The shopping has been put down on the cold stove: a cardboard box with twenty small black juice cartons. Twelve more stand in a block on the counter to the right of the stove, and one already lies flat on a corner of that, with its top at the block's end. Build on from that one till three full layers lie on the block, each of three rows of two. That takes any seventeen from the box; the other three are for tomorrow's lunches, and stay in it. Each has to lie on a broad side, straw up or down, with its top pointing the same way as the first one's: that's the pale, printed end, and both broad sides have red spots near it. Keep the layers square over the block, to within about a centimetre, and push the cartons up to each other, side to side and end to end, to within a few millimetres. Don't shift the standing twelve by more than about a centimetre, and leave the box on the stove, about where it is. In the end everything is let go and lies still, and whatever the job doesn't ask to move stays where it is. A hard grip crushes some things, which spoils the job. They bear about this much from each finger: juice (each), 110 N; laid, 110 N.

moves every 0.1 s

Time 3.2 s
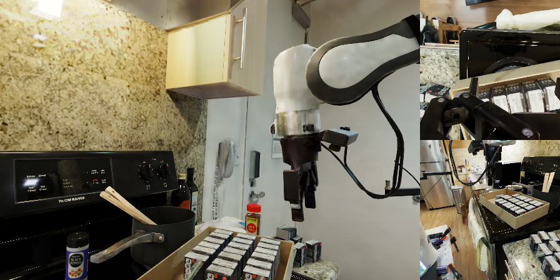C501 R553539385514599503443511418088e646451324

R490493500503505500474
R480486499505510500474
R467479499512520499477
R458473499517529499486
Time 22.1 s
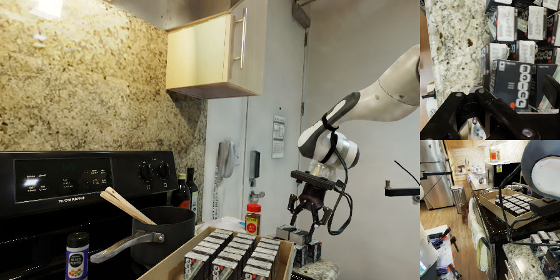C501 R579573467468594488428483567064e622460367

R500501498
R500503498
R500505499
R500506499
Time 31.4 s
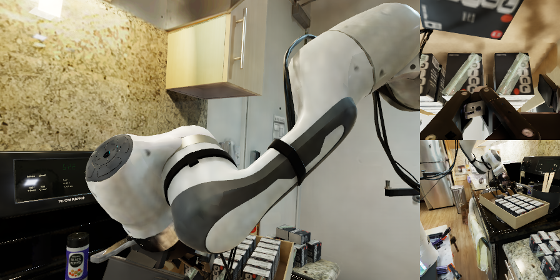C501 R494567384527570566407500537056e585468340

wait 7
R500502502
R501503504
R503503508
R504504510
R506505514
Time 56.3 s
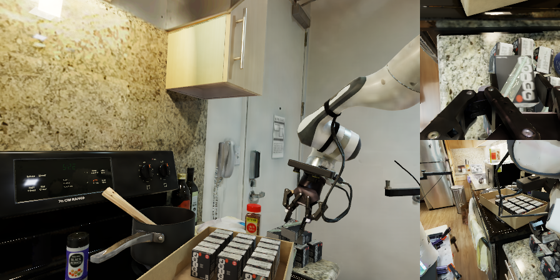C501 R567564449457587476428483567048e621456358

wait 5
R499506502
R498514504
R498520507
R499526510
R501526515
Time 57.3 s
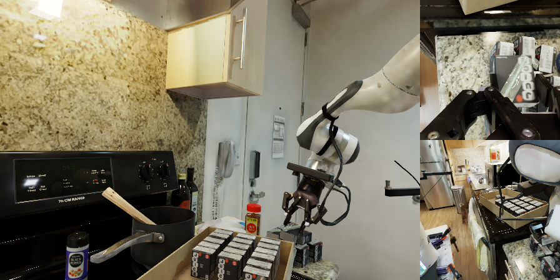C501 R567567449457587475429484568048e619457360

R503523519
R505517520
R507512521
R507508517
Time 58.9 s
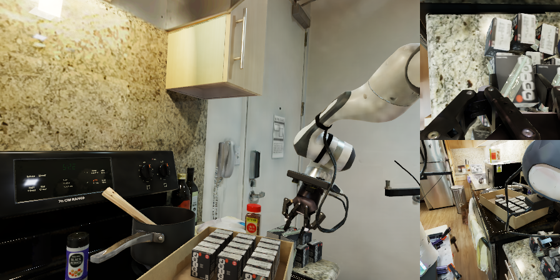C501 R569573456457587476428483567048e615461366

hold
hold
hold
hold
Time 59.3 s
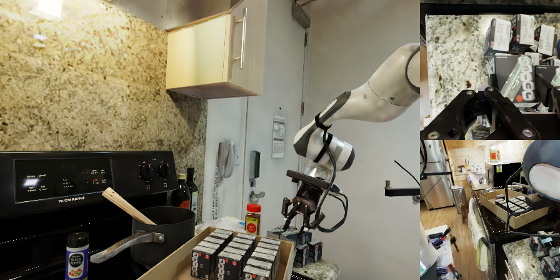C501 R569573456457587476428483567048e615461366

R500500499500500499516
R500500499500500499516
R500500499500500499516
R501500499500500499507
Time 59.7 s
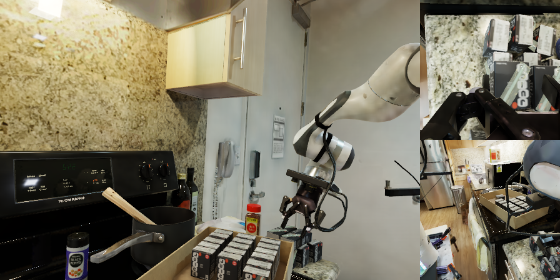C501 R568572457457587476428483567064e615461366

R501501498
R501501498
R502501498
R502501498
R502501498
R502501498
R502501498
R501504498
R500506497
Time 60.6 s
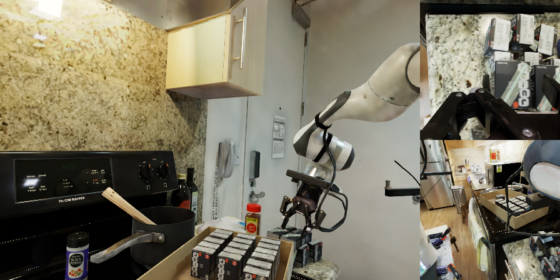C501 R569573456458587476428483567064e615461366

R499507498
R499507498
R497506502
R496505504
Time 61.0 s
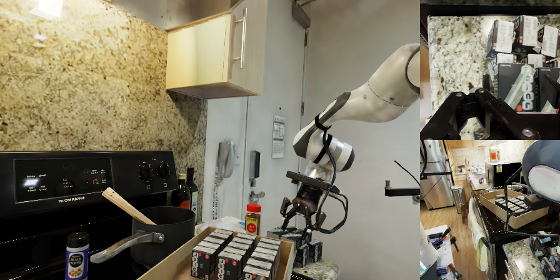C501 R568574455458587475427484567064e615461366

R495504507
R493504510
R493504512
R492504513
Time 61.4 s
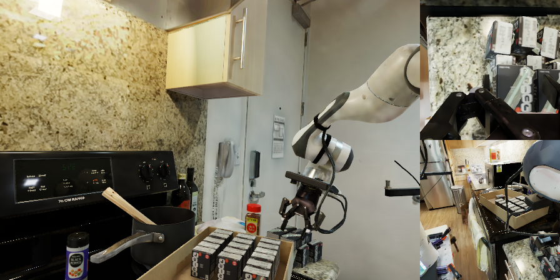C501 R568574455458587475427484567064e615461366

R493504513
R494503511
R495503510
R495502509
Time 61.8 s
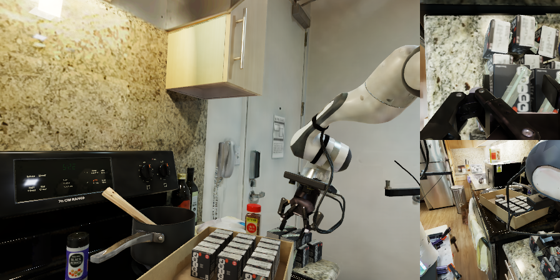C501 R567574456459588475427484566064e614461367

R496502509
R496502509
R496503508
R496502506
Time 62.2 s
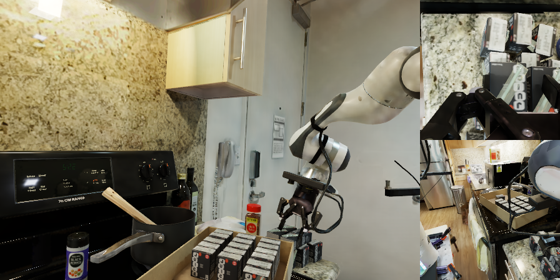C501 R566574458459588476427484567064e613462367

R498502504
R499501502
hold
hold
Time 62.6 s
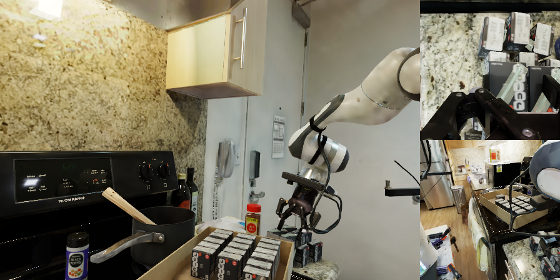C501 R566575458458587476428484567064e613462368

hold
hold
R504497495500500501511
R508493490500501501511
R515491491502502498508
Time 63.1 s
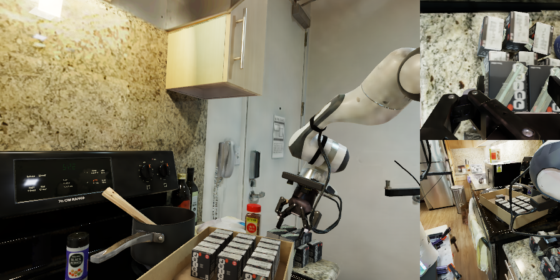C501 R566575459458588476428484567075e613462368

R521488493505502495500
R528489499510504490500
R532490504513505486500
R530494507512504487500
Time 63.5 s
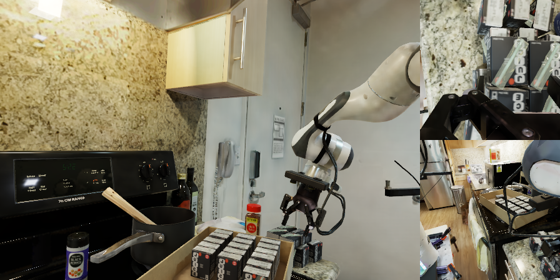C501 R573573464465593488430482569075e615460365

R526497509509503490500
R522503507505502493500
R519507507502501495500
R513510503500500496500
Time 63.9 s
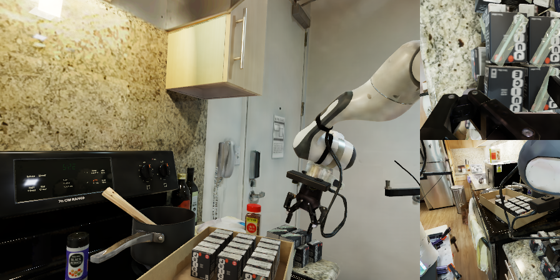C501 R577573468469595495431481570075e615460364

R508511502499499497500
R505509501
R504505501
R503501500
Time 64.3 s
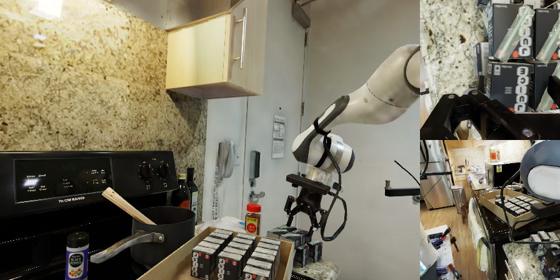C501 R578576469471595494431483570075e614461366

R503499499
R503499499
R503499498
R503499498
R503499497
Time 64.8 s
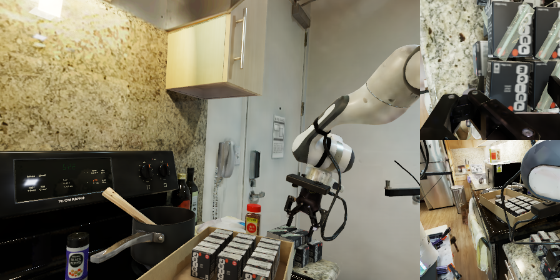C501 R578576469471596495430483569075e614461366

R502499497
R502499497
R502499497
R501499497
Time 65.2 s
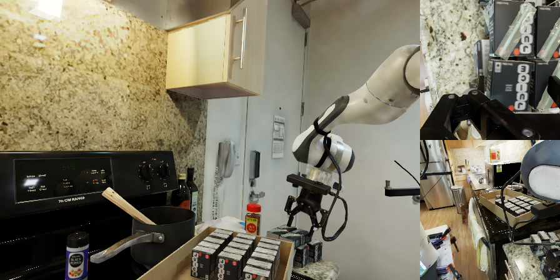C501 R578576469471596494430483569075e614461366

R501499498
R500499498
hold
hold
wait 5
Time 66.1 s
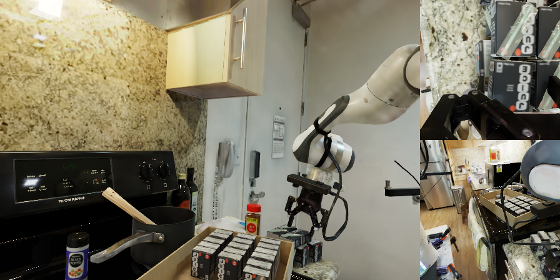C501 R579576469471596494429483569075e614461366

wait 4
R500500502
R501500504
R499500506
R498500507
R496500508
R495501508
R495502507
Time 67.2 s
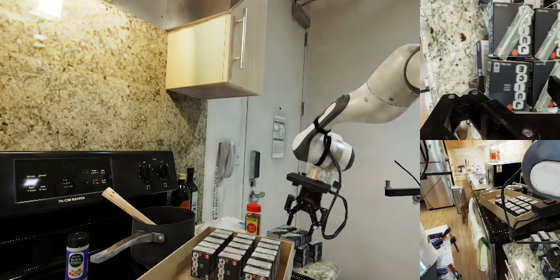C501 R578575469471596494429483569075e614461366

R494503507
R495504507
R495504507
R496505507
R496505506
R496505506
R496505506
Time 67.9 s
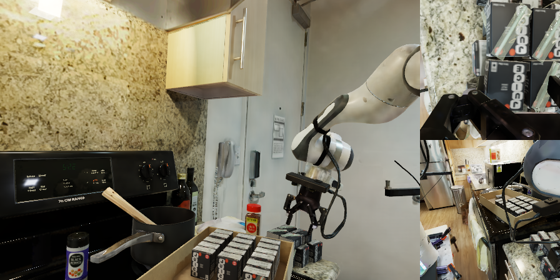C501 R578575470471596494429483568075e614461366

R496504505
R497502503
R498501502
hold
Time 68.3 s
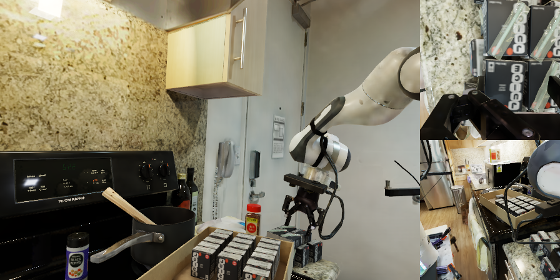C501 R577576471472596494429484569075e613462367

hold
hold
R498499501
R497499501
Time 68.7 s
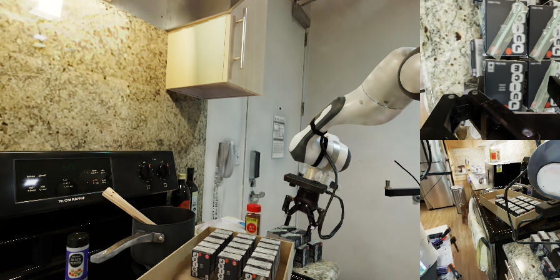C501 R577576471472596494430484569075e613462367

R497499501
R497499501
R497500500
hold
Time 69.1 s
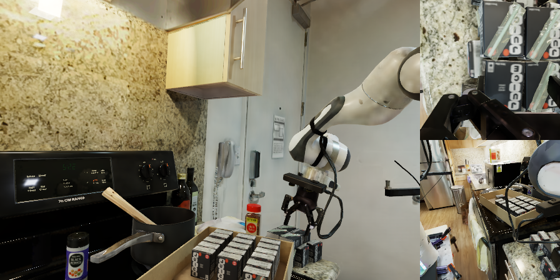C501 R576576471471596494430483569075e613462367

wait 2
R504497493
R509494486
R512486483
R515479479
R514469473500500498489
R513463466501499496489
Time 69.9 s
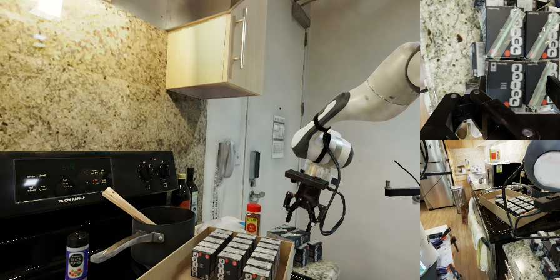C501 R577571470472596494430483569068e616460364

R500459451501497491492
R488458437502495488500
R473461423503494485500
R464465415504493484500
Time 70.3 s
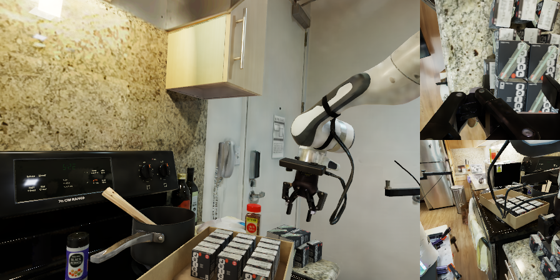C501 R572560456485599496426491566064e623454353

R460472412505492484500
R461477413506492484500
R463483415508492484500
R464487418510492485500
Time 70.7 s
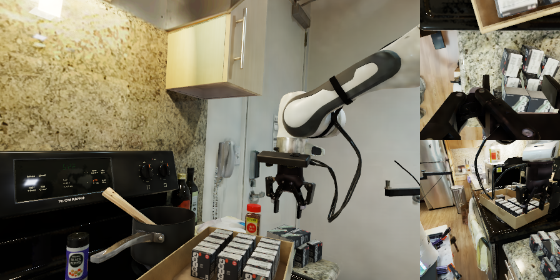C501 R556552432501600501420500560064e629451343

R465491419512491486500
R465494421513491486500
R467497422514491487500
R467498424516491487500
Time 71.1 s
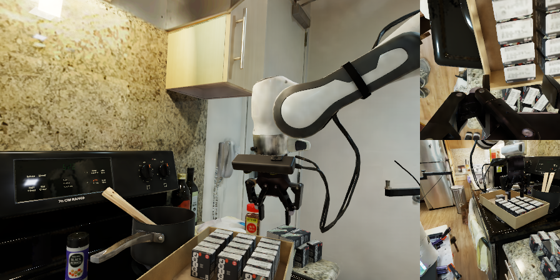C501 R543550410512599511416504554064e630450337

R468501426518491488500
R469504427519491489500
R470509430522490489500
R470514434524490489500
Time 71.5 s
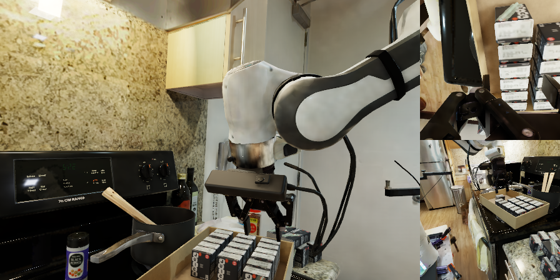C501 R530551383521592533412504546064e626450332

R473522445527490489500
R475528455529491490500
R482526477524493492500
R489522495518495494500
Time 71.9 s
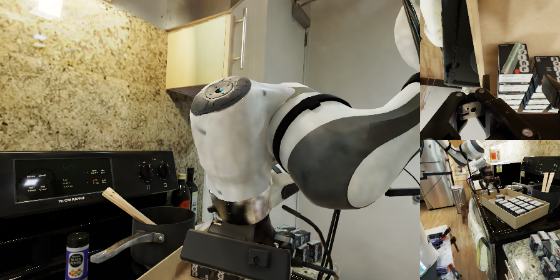C501 R525558367525579556408501540064e617452330

R494512507511497496500
R497502511506498498500
R498496509504498499500
R499494507503498499500
